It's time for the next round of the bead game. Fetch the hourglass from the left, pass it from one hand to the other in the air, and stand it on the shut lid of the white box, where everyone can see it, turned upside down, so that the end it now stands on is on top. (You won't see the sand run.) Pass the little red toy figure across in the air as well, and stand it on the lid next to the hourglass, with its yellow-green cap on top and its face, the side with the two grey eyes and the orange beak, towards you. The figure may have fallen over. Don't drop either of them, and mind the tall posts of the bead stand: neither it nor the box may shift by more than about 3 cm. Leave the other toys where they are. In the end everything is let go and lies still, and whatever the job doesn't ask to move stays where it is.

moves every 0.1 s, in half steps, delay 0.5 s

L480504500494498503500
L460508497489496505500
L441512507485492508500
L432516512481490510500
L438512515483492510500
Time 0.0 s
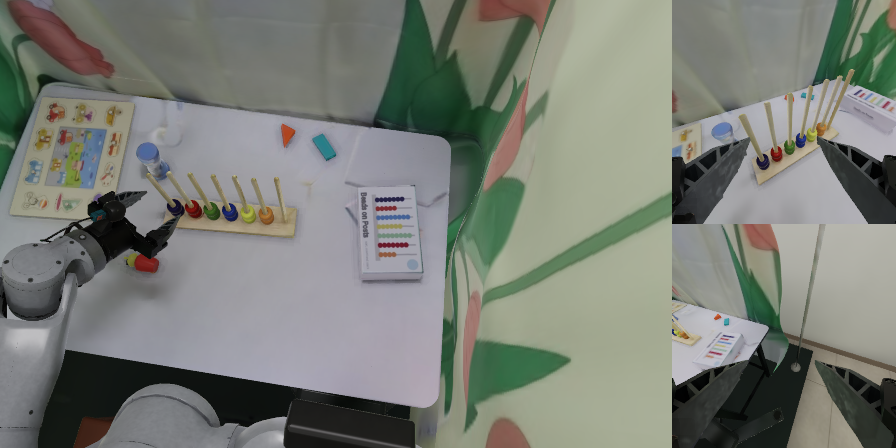C572 R613693296482558580598500522079e604660170 L422726331545556569583501445079e395685210

L442512527483494510500
L445514540481492510500
L453512541485494508500
L460512548487494508500
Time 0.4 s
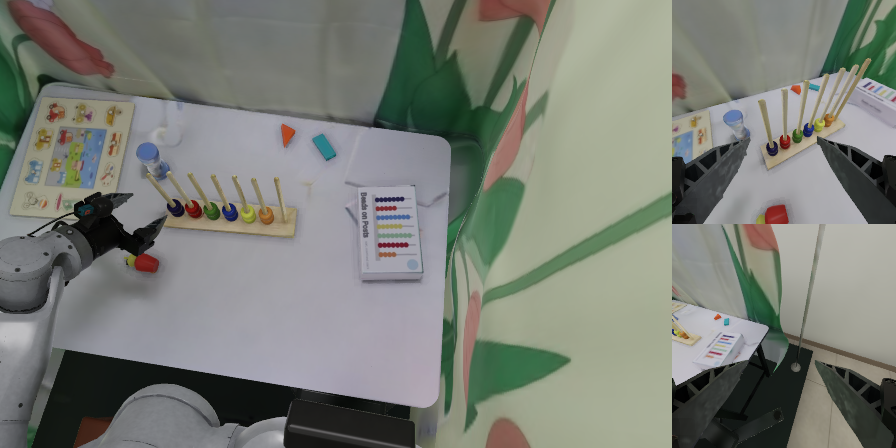C572 R613693296482558580598500522079e604660170 L414729331540564565586499448079e392683213

L461516556485494508500
L467512556487496508500
L471512559487494508500
L474514565487494508500
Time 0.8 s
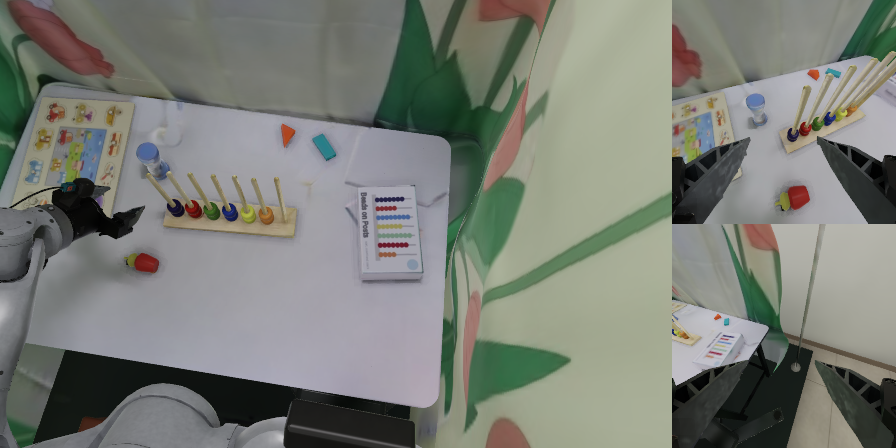C572 R613693296482558580598500522079e604660170 L402731337532575558588498453079e387677223

L470508561489496511500
L483508573487494508500e536566585
L502508587485492506500e552576601
L523506593485492504500e559560612
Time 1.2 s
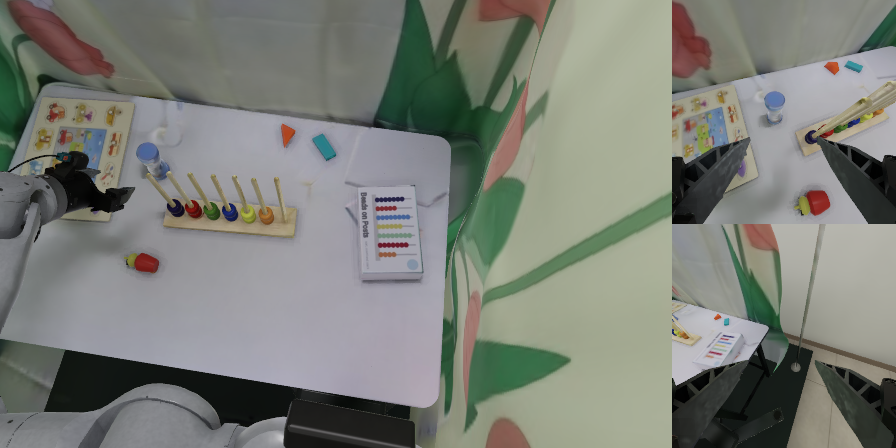C572 R613693296482558580598500522079e604660170 L396735347527581552590497457079e384669238

L529496576492496503500e546532586
L538490553498498502500
L531498528496496502500
L530506516
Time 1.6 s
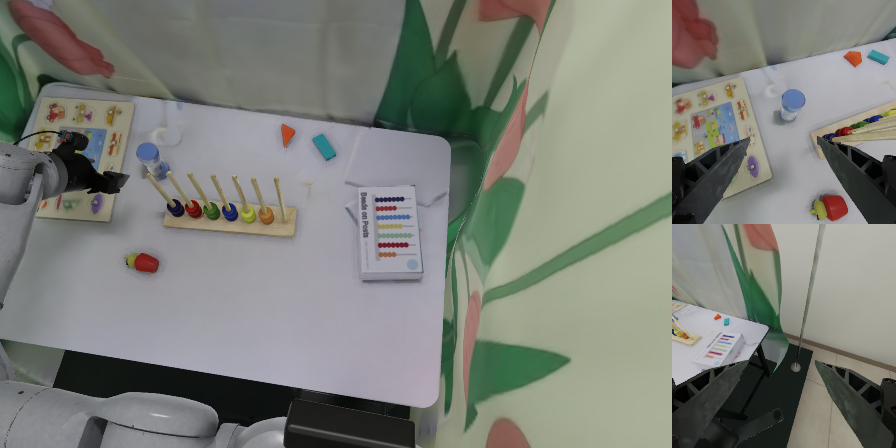C572 R613693296482558580598500522079e604660170 L390739355520587544592500461079e387668251

L525506513496500502500
L517506510
L517504510498500502500
L513504506
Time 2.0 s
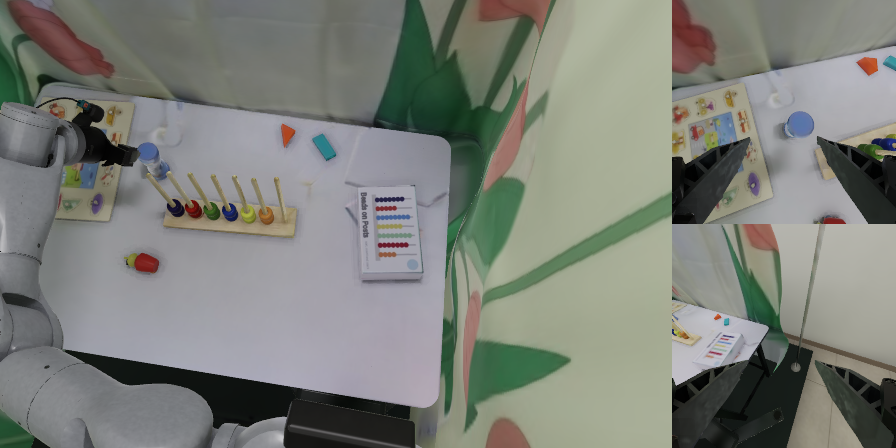C572 R613693296482558580598500522079e604660170 L394740366515591539593500464079e394675264

L513504506498498500500
L513502506
L511502507498500502500e505490511
L507504505e503488510
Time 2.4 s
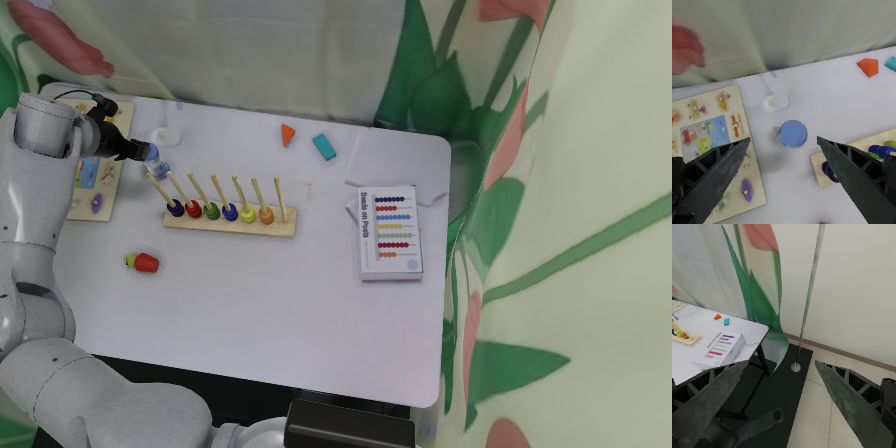C572 R613693296482558580598500522079e604660170 L398741368514592537594500465079e397676268

hold
hold
hold
hold
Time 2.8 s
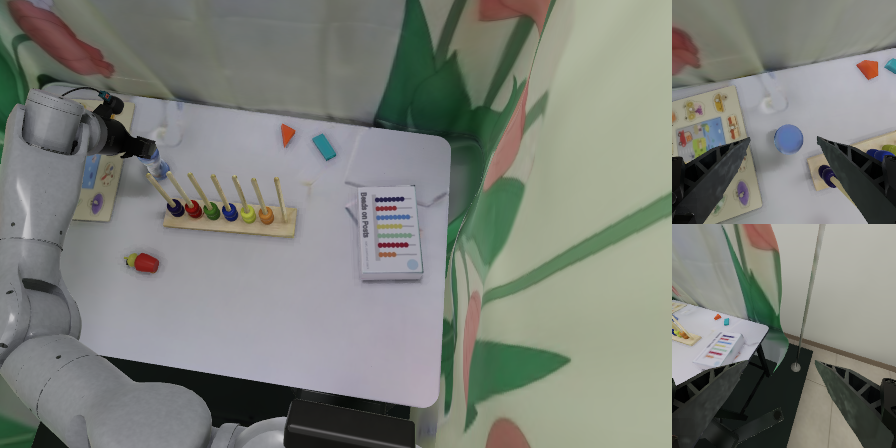C572 R613693296482558580598500522079e604660170 L401741370514592536594500465079e398677269

hold
hold
L502510500
L502520500
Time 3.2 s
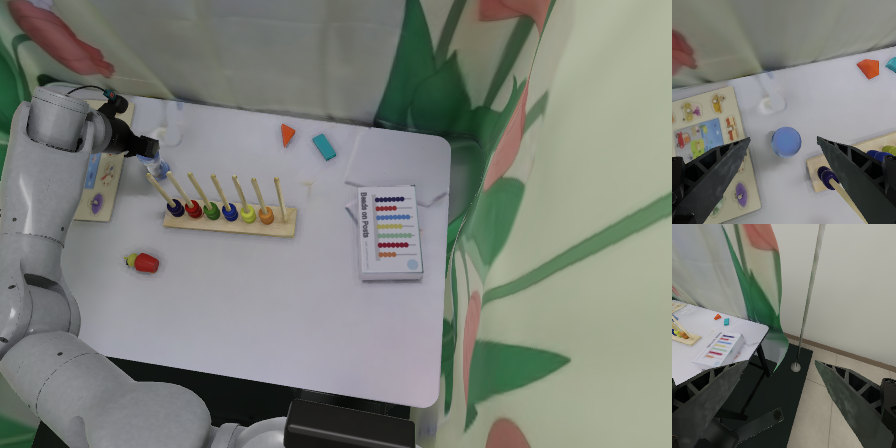C572 R613693296482558580598500522079e604660170 L401742370513593535594500465079e398676271

L506536499
L508538499
L508536499
L506522501
L506518499
L504518500
L506518499
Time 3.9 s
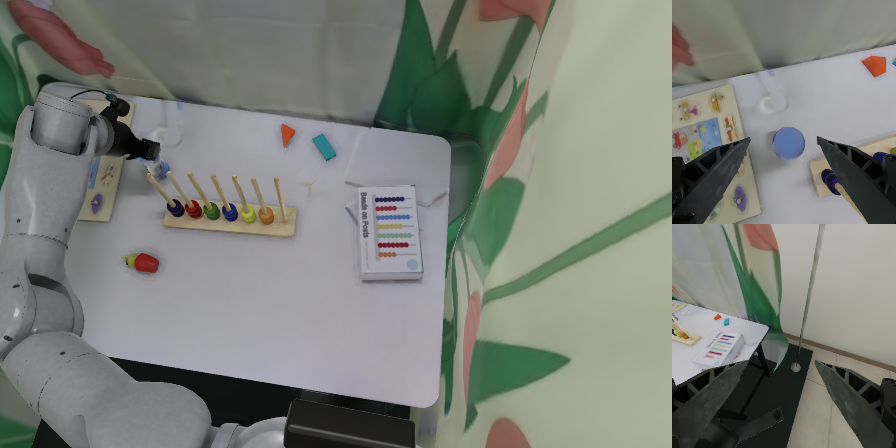C572 R613693296482558580598500522079e604660170 L401746370512593536594501465079e399677271

L504516498
L504516498e502494504
L504514500e501494506
L498512500
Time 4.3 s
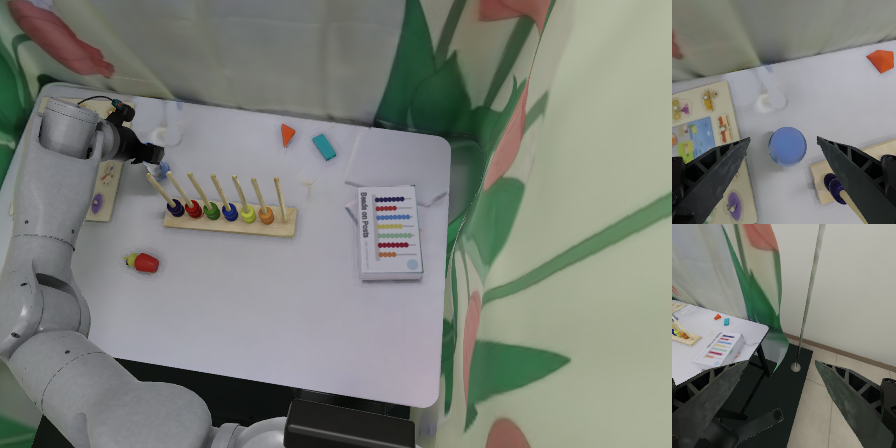C572 R613693296482558580598500522079e604660170 L402750370513593536594501465079e400679271

L500510500
L504508498
L504506498
L504502500
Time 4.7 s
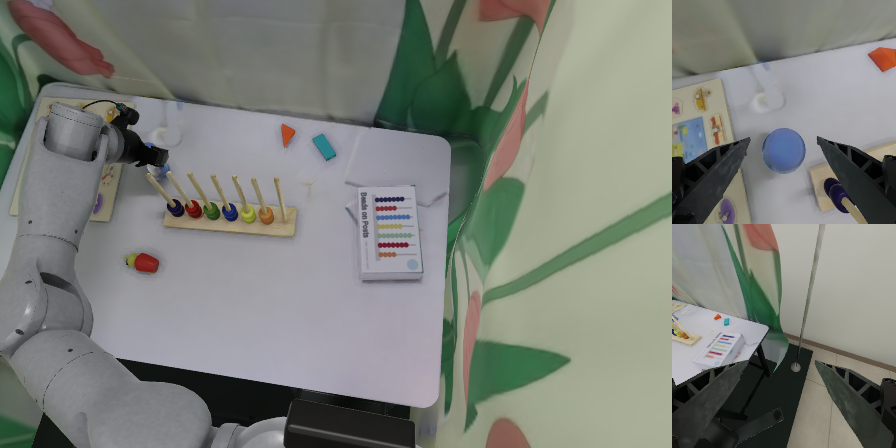C572 R613693296482558580598500522079e604660170 L403753370513592536594500465079e401679272

L504502500
L504502500
L504502500
hold
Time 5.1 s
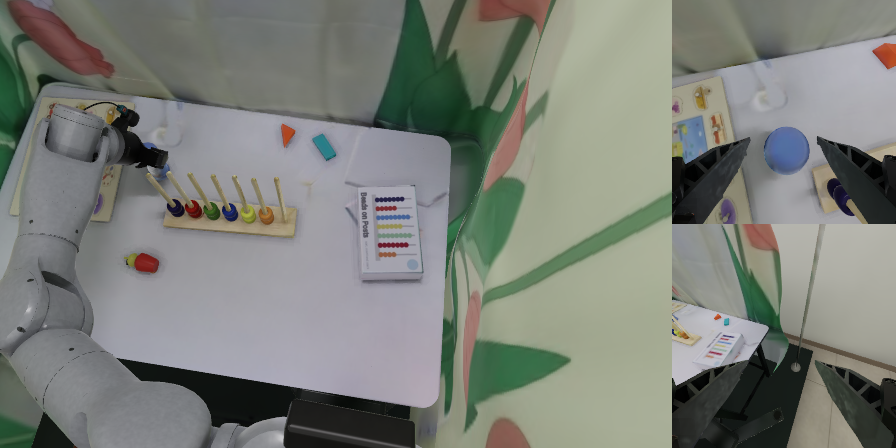C572 R613693296482558580598500522079e604660170 L402755370513593536594500466079e401679272

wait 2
L500500500500500500460
L500500500500500500460
L500500500500500500460
L500500500500500500460
L500500500500500500460
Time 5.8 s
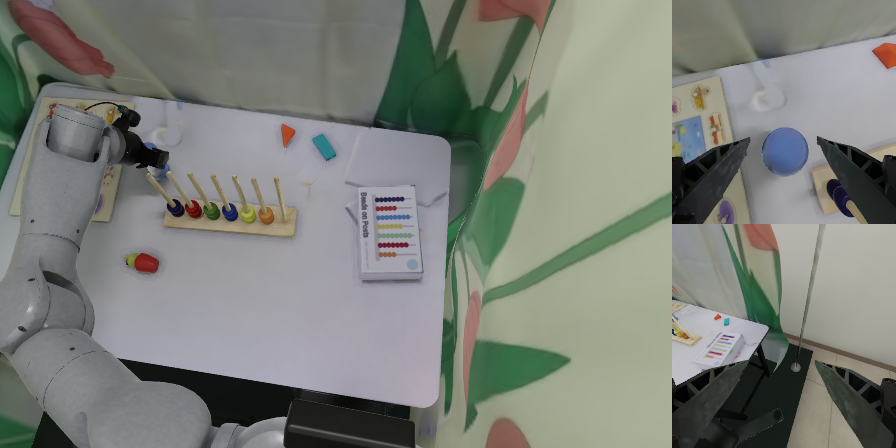C572 R613693296482558580598500522079e604660170 L402755370513593535594500465079e401679272

L500500500500500500460
L500500500500500500460
R492502501502496502500 L500488500
R482504502502494504500 L500476500
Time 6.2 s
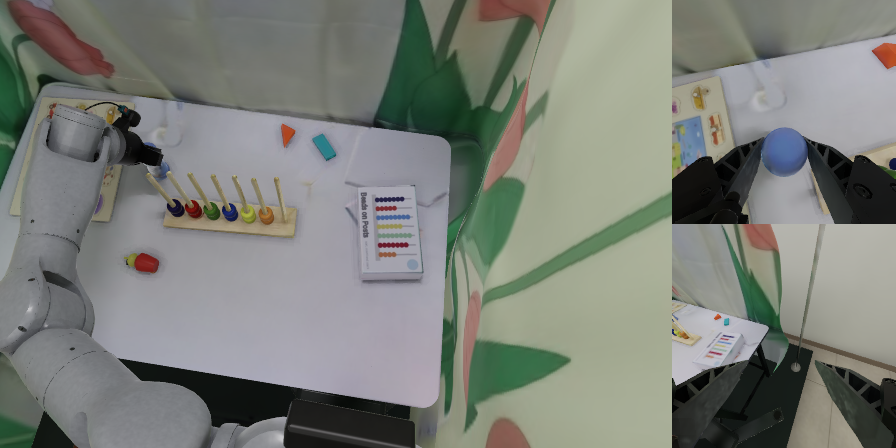C572 R613693296482558580598500522079e604660170 L402755370513593535594500465044e401679272

R480506502502494504500 L500466502
R477504503502492504500 L498468502
R475504503502492504500 L504468502502500496490
R475504503502492504500 L508468503
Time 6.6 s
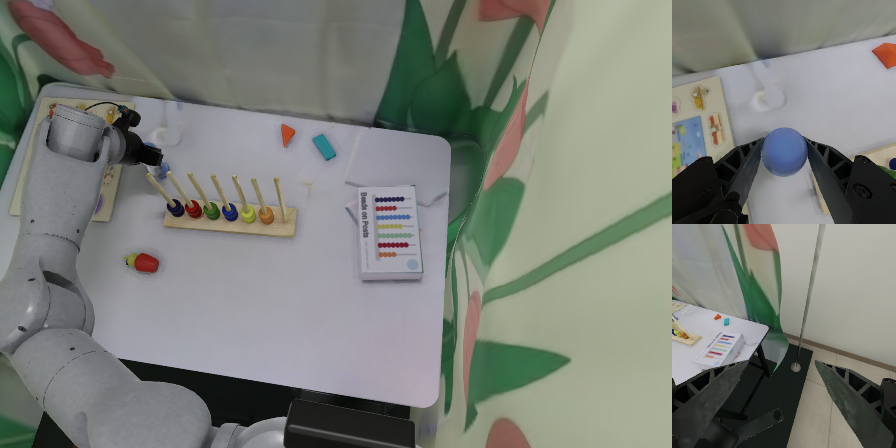C572 R613693296481557580597501523079e605660170 L403755370513593535594500465044e401679272

R473504503503490504500 L507468505503502494490
R473504503503490504500 L509466505505504495490
R477506503502492504500 L507468505505502495490
R477506503502492504500 L510468503505502495490
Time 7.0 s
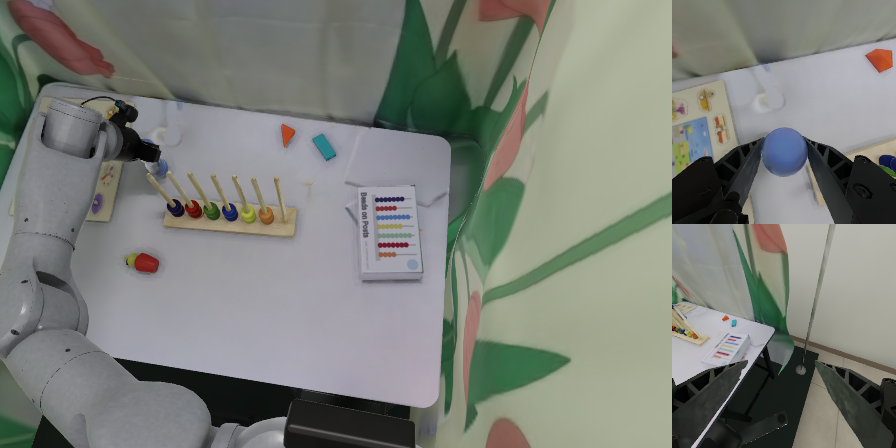C572 R609694297476556580596503527079e605660170 L403750370513593535594500465044e399678272

R475506503502492504500 L508470503503502494490e488478497
R482504502502494502500 L506476503e490478499
R479504504502492504500 L505478505504504497490
R471504503503490504500 L516478504507506493490
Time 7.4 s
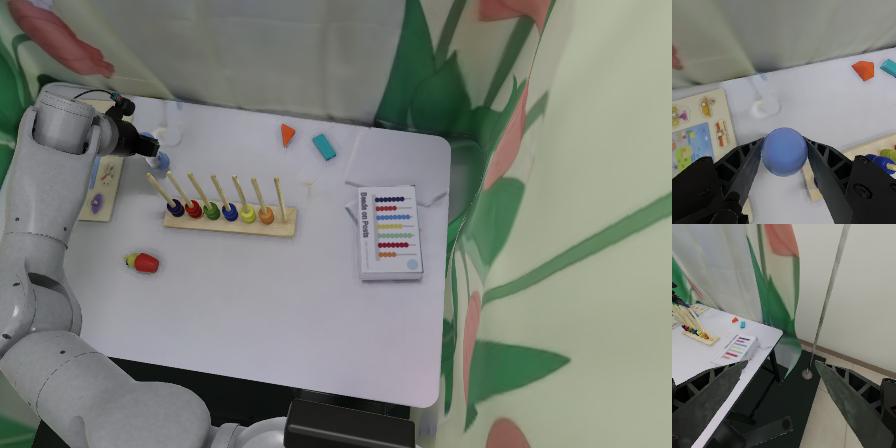C572 R604695297469553579594505533079e605660171 L405744371517591537593497464044e398676271

R469506504503490506500 L520478504507506491490
R469506502501490506500 L520478504505506491490
R469506504503490506500 L520478504505504489490
R473504505503490504500 L517478506507504491490
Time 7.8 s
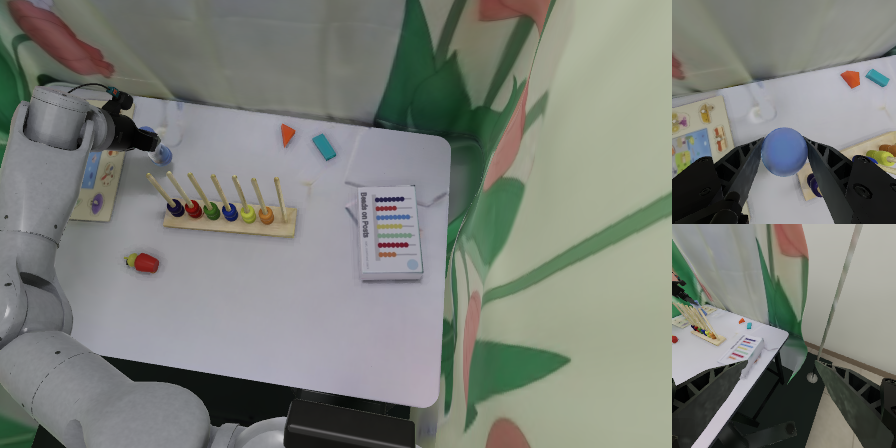C572 R600696298464551578592507538079e606660172 L407739371521590538592494462044e397673270

R473506503502490504500 L516478502505504491490
R473504505503490504500 L520478498505506491490
R471504505503490506500 L518476500507506491490
R471506503501490506500 L520476498505506491490
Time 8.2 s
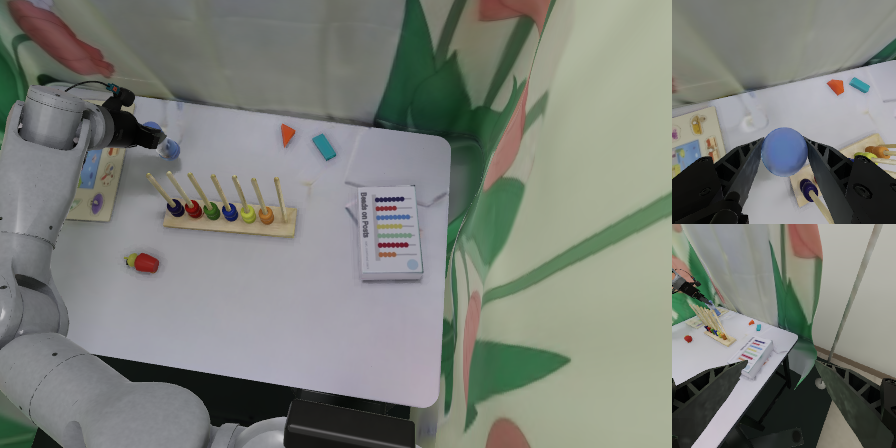C572 R595697298458549576590509544079e607660173 L411736372528587540590491458044e396672270

R471506503503490504500 L518476498505504491490e491486493
R471504505503490504500 L520476498507504489490e491484493
R473504505502490504500 L515478496505504493490
R473504505502490504500 L515480492505506493490
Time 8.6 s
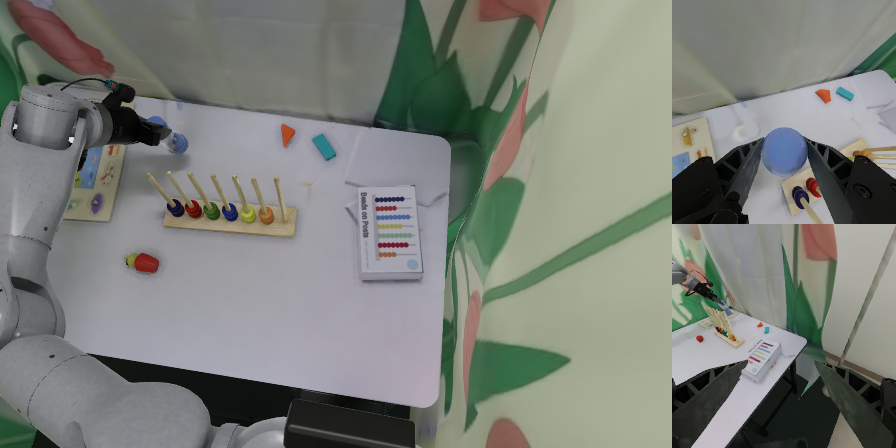C572 R589697299450545574585511551079e609660175 L416731373536583543587486454044e395671268

R473504503503490506500 L519478490505506491490
R473504503503490506500 L517478490505504491490
R475506503502492504500 L519476492505504491490
R473504503502492504500 L517478492505504493490
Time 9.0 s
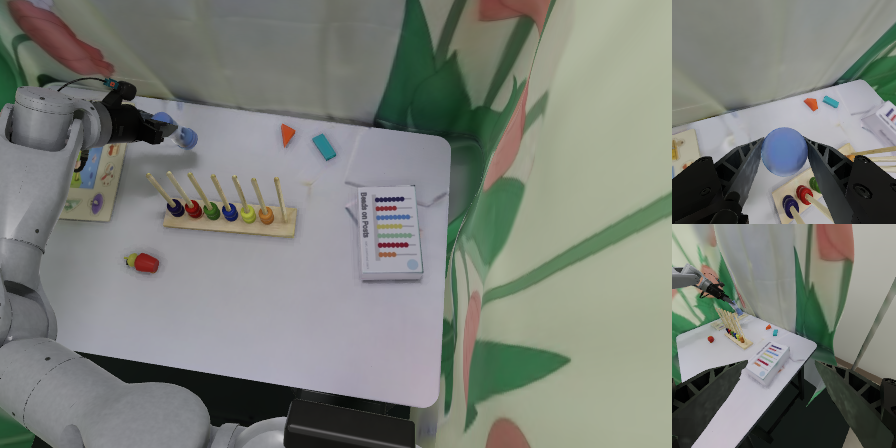C572 R583698300443542571581513557079e610660178 L420727373544578545585481450044e393670267

R477504503503492504500 L515480492505504493490
R477504503503492504500 L515480492505504493490
R477504503502492504500 L516480488503504492490
R475504503502490504500 L518478488503504492490
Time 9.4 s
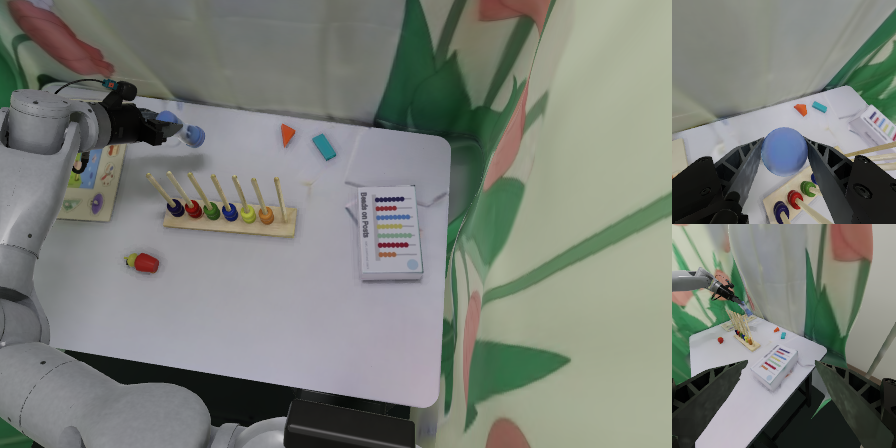C572 R578699300437538568577515562079e612659181 L424722371550573546581478446044e392669265

R477504503502490504500 L516478488505504493490
R477504503502492504500 L516478488505506493490
R475504503502492504500 L516478486505504493490
R475504503503492504500 L518476488505504491490
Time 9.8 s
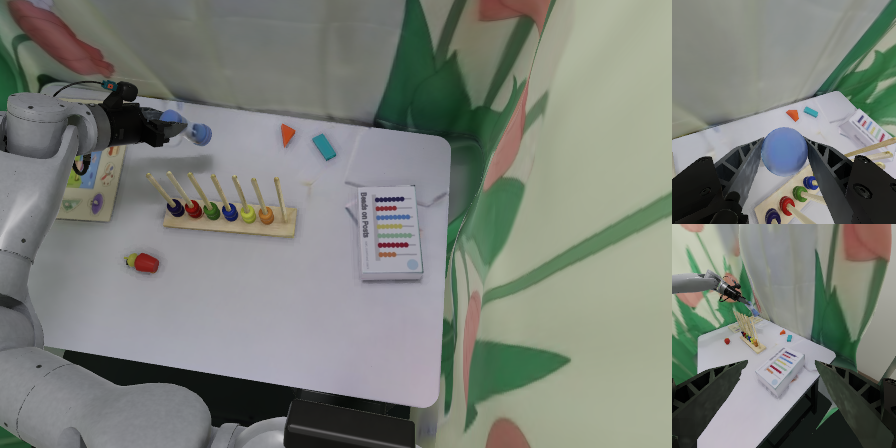C572 R573700301433535565573516567079e614659184 L428719369556569546578475443044e391668263

R484504502502494502500 L511484489503504494490
R484504502502494502500 L511484489503504494490
R480504502502492504500 L516480488505504495490
R478506501502492504500 L516478486505504493490
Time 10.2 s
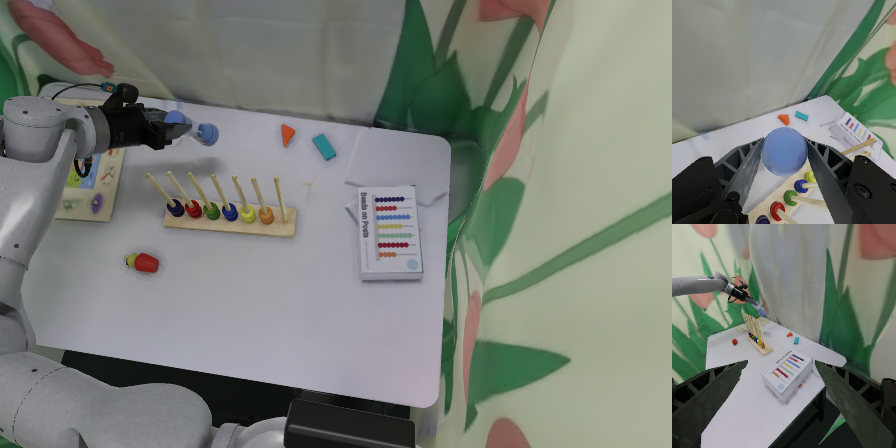C572 R569701301428532561568517571079e615658188 L432715367561564546575472440044e389667260

R477506503502492504500 L516478484503504492490
R477506503502492504500 L516480484503504492490
R478506501502492504500 L518478486505504493490
R476506501502492504500 L516480486505504493490
